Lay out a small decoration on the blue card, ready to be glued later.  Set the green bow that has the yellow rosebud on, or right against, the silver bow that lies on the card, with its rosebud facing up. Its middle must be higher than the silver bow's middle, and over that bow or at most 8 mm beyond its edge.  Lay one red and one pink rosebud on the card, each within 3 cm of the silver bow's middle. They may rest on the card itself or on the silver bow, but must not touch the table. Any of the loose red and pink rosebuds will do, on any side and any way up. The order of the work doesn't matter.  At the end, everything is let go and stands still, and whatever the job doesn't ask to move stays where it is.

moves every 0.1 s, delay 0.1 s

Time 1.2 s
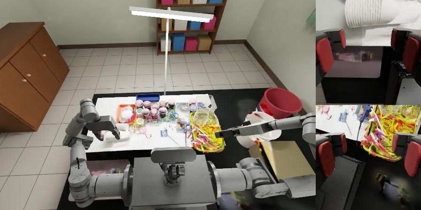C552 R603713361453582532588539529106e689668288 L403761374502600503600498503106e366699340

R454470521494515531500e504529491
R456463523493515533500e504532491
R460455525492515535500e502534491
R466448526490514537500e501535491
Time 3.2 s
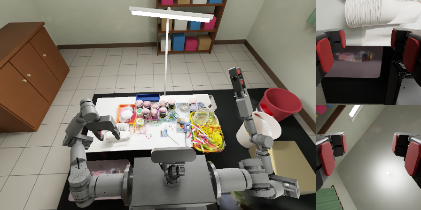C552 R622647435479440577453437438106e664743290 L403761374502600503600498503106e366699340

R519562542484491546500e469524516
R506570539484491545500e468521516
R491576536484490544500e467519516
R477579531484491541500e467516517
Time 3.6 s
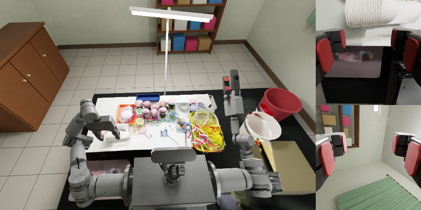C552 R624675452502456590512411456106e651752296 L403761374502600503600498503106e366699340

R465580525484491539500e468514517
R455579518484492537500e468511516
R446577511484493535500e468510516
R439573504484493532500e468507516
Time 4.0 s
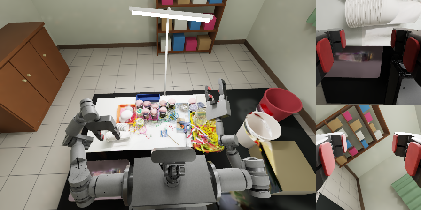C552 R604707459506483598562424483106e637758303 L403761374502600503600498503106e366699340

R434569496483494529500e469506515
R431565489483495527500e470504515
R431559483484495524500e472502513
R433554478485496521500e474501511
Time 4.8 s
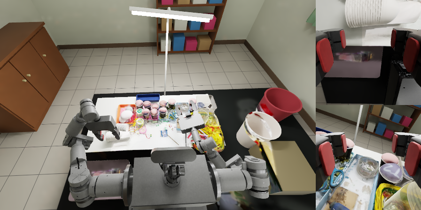C552 R550751441490528596596477517106e615759312 L403761374502600503600498503106e366699340

R457531467488498510500e481498507
R462527467489499508500e481497507
R468524469491500507500e484497506
R474521472492500506500e487497504
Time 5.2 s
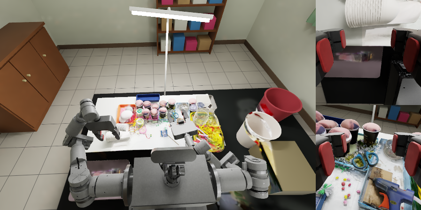C552 R534762427484540590597492521106e607758315 L403761374502600503600498503106e366699340

R479517475493500505500e488498504
R483515479494500503500e490498503
R487512483495500502500e491498502
R491509488496500502500e494499501
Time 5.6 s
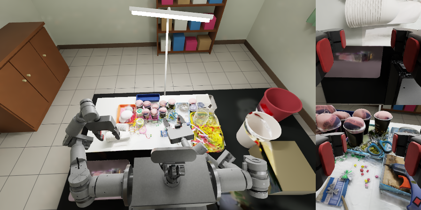C552 R527766418482546587598498522106e603757316 L403761374502600503600498503106e366699340

R495507493497500501500e497499500
R498505496e499500500
R499504497
R500504498
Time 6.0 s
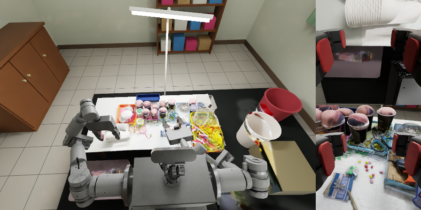C552 R526767417481547586598499522106e602757317 L403761374502600503600498503106e366699340

R500504498
R500504498
R500502499
hold
hold
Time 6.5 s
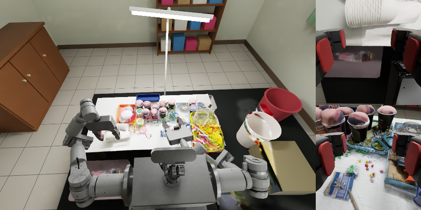C552 R526768416481547586598499522106e602757316 L403761374502600503600498503106e366699340

hold
R500506500501500500460
R501512500501500501460
R502514500501500500482
R502515501500500500485
R501511501500500500517
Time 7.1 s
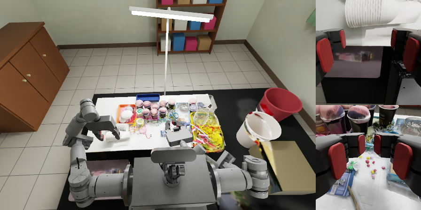C552 R525774415480547586597500523048e605759314 L403761374502600503600498503106e366699340

R501510498
R502512496501500500506
R503513496501500500510
R503513496e507506484
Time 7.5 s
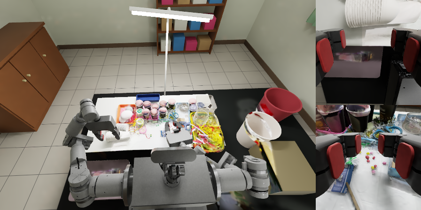C552 R526779414480546586597500522046e608760311 L403761374502600503600498503106e366699340

R502509496e504505485
R502507494501500500508
R502507493501500501509
R502507492
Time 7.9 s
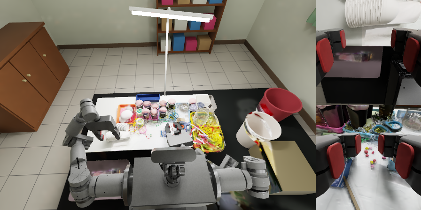C552 R528782413481545587598500522043e611762306 L403761374502600503600498503106e366699340

R502506492
R503506494501500500509e501504483
R503505495e500504481
R501504495
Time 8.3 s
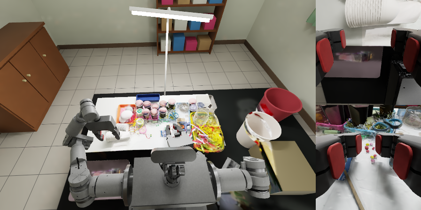C552 R528783410479543588597500523037e613763301 L403761374502600503600498503106e366699340

R502504495500501500506
R502503494
R502503494
R502503495e499502485
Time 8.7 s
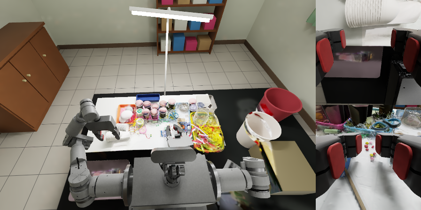C552 R528783408480542588597499523043e613764298 L403761374502600503600498503106e366699340

R502503495e499502483
R501503495
R502503496
R502504496
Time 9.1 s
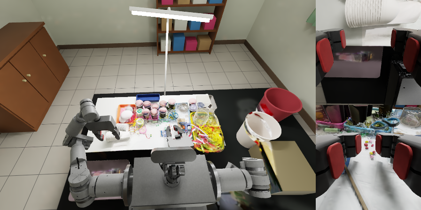C552 R529783407480542588597499523042e613764294 L403761374502600503600498503106e366699340

R501504496
R502504496e500501487
R501501498501500500506e500501486
R501501498501500500506
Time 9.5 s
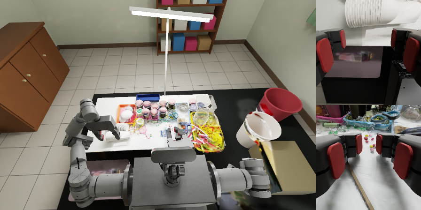C552 R529786405480544588598500522047e613764291 L403761374502600503600498503106e366699340

R500500498
R501501498
R501501498500500500508
R501501498500500500507e499500490
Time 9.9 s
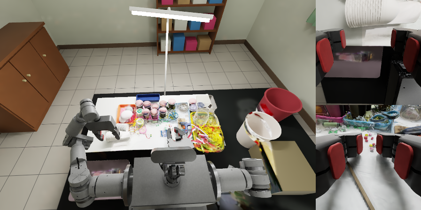C552 R530787404480544588598500522047e613764289 L403761374502600503600498503106e366699340

R500500498e498500489
R500501497
R501501497500500500509
R501500499500500500505
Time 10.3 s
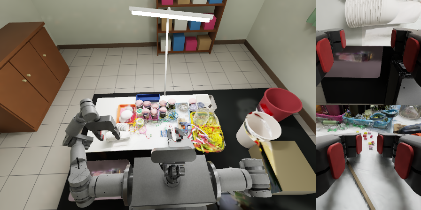C552 R530787403480544588598500522047e614764286 L403761374502600503600498503106e366699340

hold
hold
R500500500500500500511
hold
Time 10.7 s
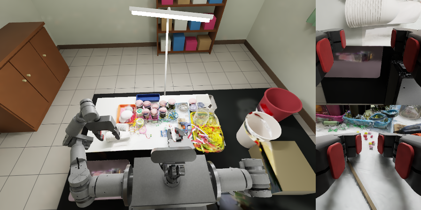C552 R530787403480544588598500522048e614764286 L403761374502600503600498503106e366699340

hold
hold
R500500500500500500512
hold
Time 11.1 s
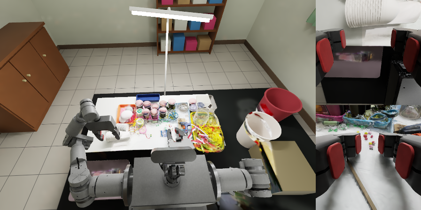C552 R530787403480544588598500522047e614764286 L403761374502600503600498503106e366699340

hold
R500500500500500500508
R500500500500500500509
hold
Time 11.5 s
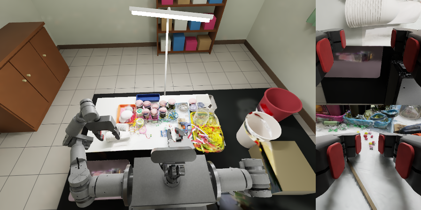C552 R530787403480544588598500522045e614764286 L403761374502600503600498503106e366699340

hold
R500501500500500500509
R500501500500500500506
hold
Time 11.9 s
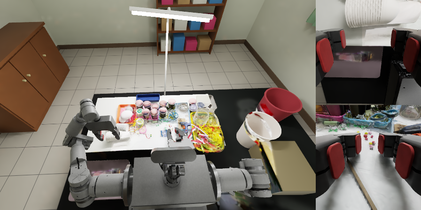C552 R530787403480544588598500522041e614764286 L403761374502600503600498503106e366699340

hold
R500500500500500500511
hold
hold
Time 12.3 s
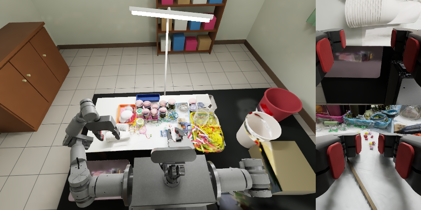C552 R530787403480544588598500522037e614764286 L403761374502600503600498503106e366699340

R500500500500500500505
R500500500500500500512
hold
hold
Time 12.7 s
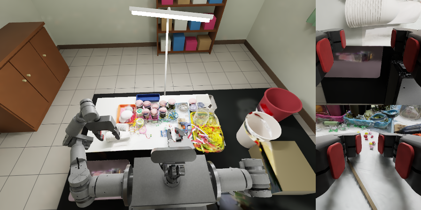C552 R530787403480544588598500522033e614764286 L403761374502600503600498503106e366699340

R500500500500500500508
R500500500500500500509
R501500501
R501500502
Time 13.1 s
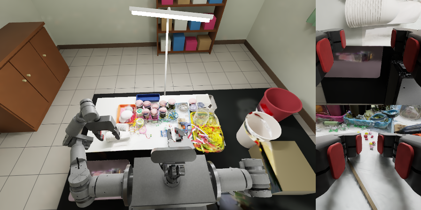C552 R530787403480544588598500522030e614764286 L403761374502600503600498503106e366699340

R500500502500500500509
R500500502500500500506
R501501502
R501501503e499500494
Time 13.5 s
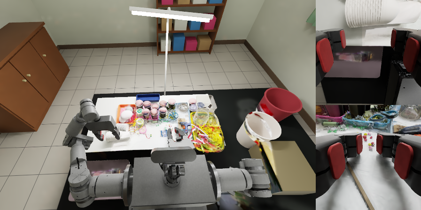C552 R530787404480543588598500522031e614764286 L403761374502600503600498503106e366699340

R501501502500500500511e498500494
R500501502
R500500502
R501500502
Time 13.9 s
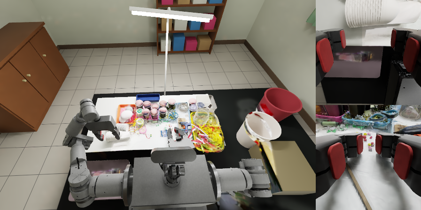C552 R531788405480543588598500522033e614764285 L403761374502600503600498503106e366699340

R501500503500500500510
R501501503
R501501502e499500495
R501500502e498500494
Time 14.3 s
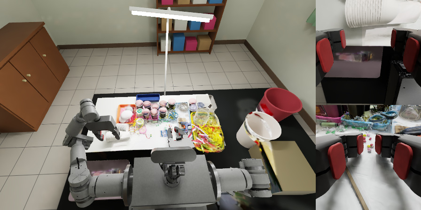C552 R531787406480543588598501522034e613764285 L403761374502600503600498503106e366699340

R500501502500500500510
R501501503
R501500503
R501500502500500500505
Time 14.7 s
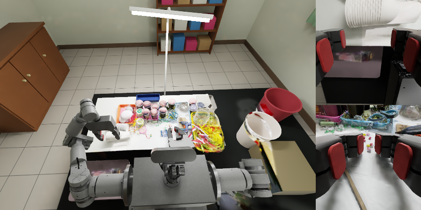C552 R531788407480543588598500522037e613764285 L403761374502600503600498503106e366699340

R501501502500500500507
R501501503
R501500503
R501501502500500499506e498500494
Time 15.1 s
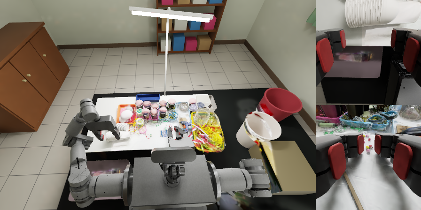C552 R531787408480543588598500522036e613764285 L403761374502600503600498503106e366699340

R501501502501500499509e497500493
R500500503
R500500502
R500501501500500500507
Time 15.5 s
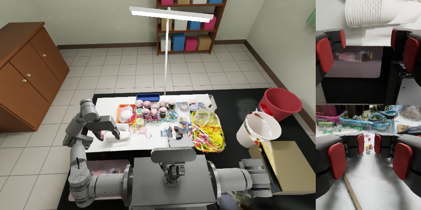C552 R531788408480543588598500522044e613764284 L403761374502600503600498503106e366699340

R501502500
R501502500
R500502500
R500502500500500500508
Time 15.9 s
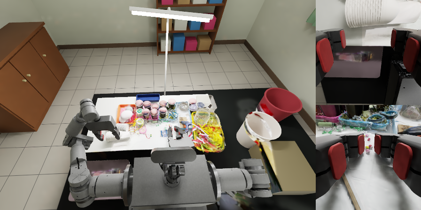C552 R531788409480543588598500522046e613764284 L403761374502600503600498503106e366699340

R500502501
R500502501e498500493
R501502500500500500506e498500492
R501503499500500500507
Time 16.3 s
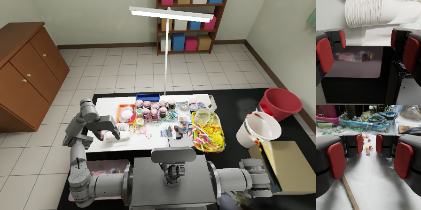C552 R531788409480542589598500522046e612764283 L403761374502600503600498503106e366699340

hold
R500501501
R500503500499500500505
R500502500
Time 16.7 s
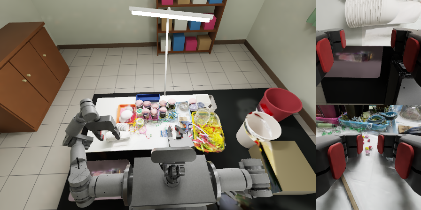C552 R531789409480542589598501522039e612764282 L403761374502600503600498503106e366699340

R501502500
R501503500
R500503500e499500493
R500500500
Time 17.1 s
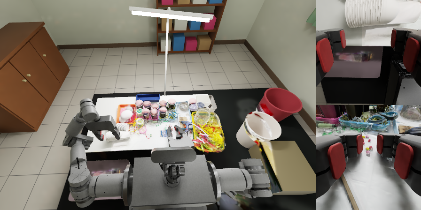C552 R530789410480542589598500522041e612764282 L403761374502600503600498503106e366699340

R500500500
R501501500
R501500499
R501499499
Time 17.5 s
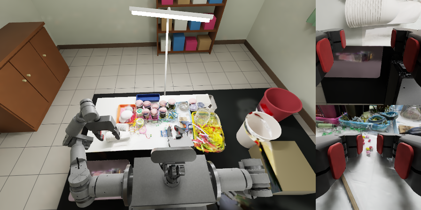C552 R531789410480542589598500522042e611764281 L403761374502600503600498503106e366699340

hold
hold
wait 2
R499500498
R498499495
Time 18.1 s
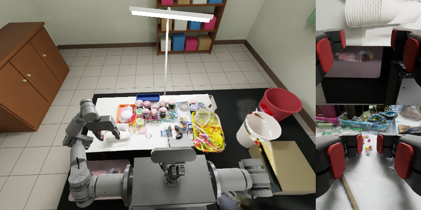C552 R531789409480542588598500522042e611764281 L403761374502600503600498503106e366699340

R499499496
R500501499
R500502500500500500461
R500502500500500500461
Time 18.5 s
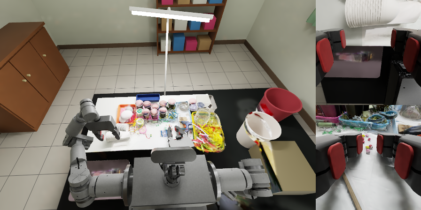C552 R531789408480543588598500522004e611764280 L403761374502600503600498503106e366699340

R501502501
R500501500
Re499499494
Re499499495
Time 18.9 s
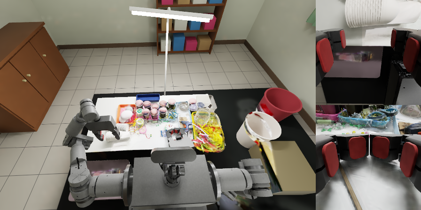C552 R531791407480544588598500522001e611764280 L403761374502600503600498503106e366699340

hold
hold
R500496500
R500492500
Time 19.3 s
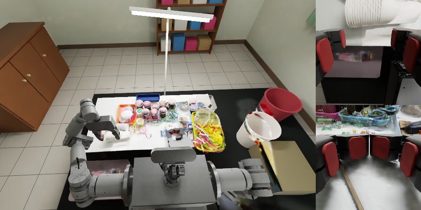C552 R531791407480544588598500522001e610764279 L403761374502600503600498503106e366699340

R500485500
R500480500
R500488500
R500497500
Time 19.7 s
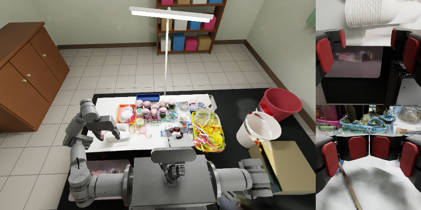C552 R531783408480543588598500522001e609764280 L403761374502600503600498503106e366699340

hold
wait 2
R497495500497493498500
R493489500494487496500
R491489500492485496500
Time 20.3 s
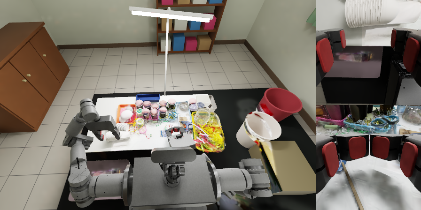C552 R530782408474548584595497531001e610764287 L403761374502600503600498503106e366699340

R491489500492485496500
R488490499492485496540
R487491498492485496540
R487492499493485496540e494488542
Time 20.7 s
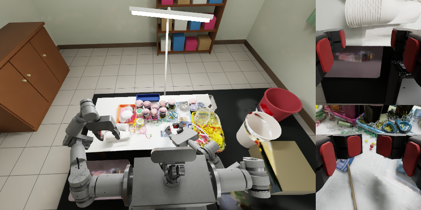C552 R525778407460559570586496552047e611761304 L403761374502600503600498503106e366699340

R486494499493485496540
R492497499495491498540
R491496499495491498532
R487497498494487496539
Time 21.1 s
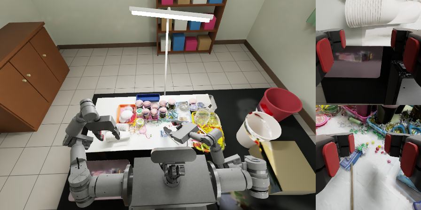C552 R522778407454568557575496566101e609756319 L403761374502600503600498503106e366699340

R491496499496491498507
R491498499495492498500
R488500499494488496500
R492499500496491497500
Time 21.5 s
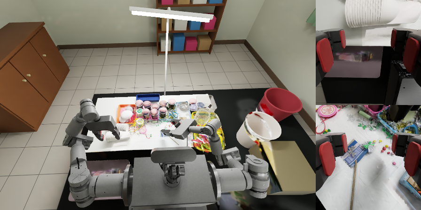C552 R517777407449574544564498577106e606749330 L403761374502600503600498503106e366699340

R492499500496492498500
R490501499495490498500
R490500499495491498500
R491501499495491498500
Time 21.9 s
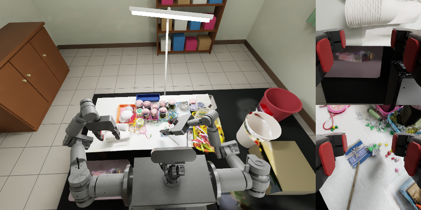C552 R514777407447579532554502584106e604742339 L403761374502600503600498503106e366699340

R492502499496491497500
R493502500497492498500
R493501500497493498500
R494502499497494498500e487487508
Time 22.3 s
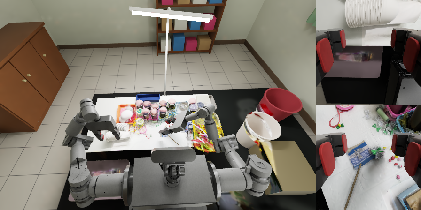C552 R511779406447582521543505590106e601735345 L403761374502600503600498503106e366699340

R495502500497495499500e487489506
R495503499497495499500
R496503500498495498500
R496502500498496499500
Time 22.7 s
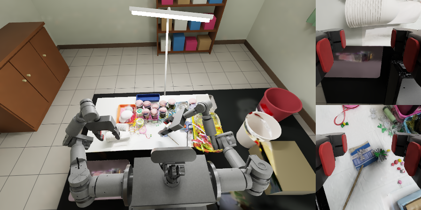C552 R509780406448584513536508593106e597730348 L403761374502600503600498503106e366699340

R496502500498496499500
R497501499498497499500
R498501500499497500500e490494501
R499502500499497500500e490495500
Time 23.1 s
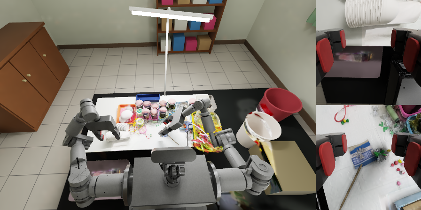C552 R508780406448585509531509595106e595726350 L403761374502600503600498503106e366699340

R498502500498498499500
R498502500499498499500
R499501500499497499500
R499502500499497499500
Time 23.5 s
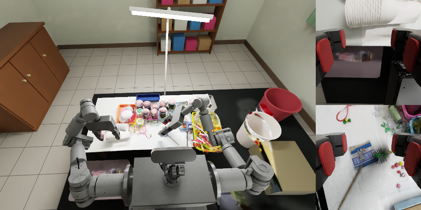C552 R508782405450586504528512595106e593724351 L403761374502600503600498503106e366699340

R498502501499498500500
R498502500499498500500
R498501500499498499500e492492501
R499502500499498499500e491491502
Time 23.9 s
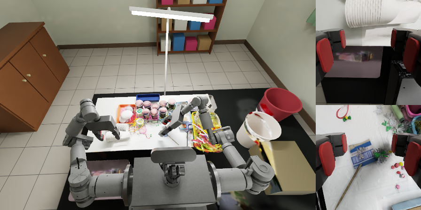C552 R507782405450587501525513596106e591720352 L403761374502600503600498503106e366699340

R498502500499497499500
R498502500498497499500
hold
Re500500500
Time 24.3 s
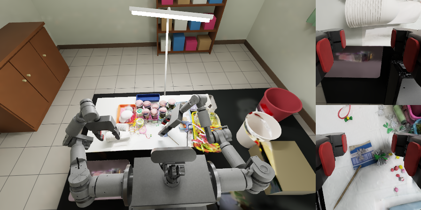C552 R506783406452587499522514597106e587717352 L403761374502600503600498503106e366699340

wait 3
R500500499
R500501498
R500501498
R500500498
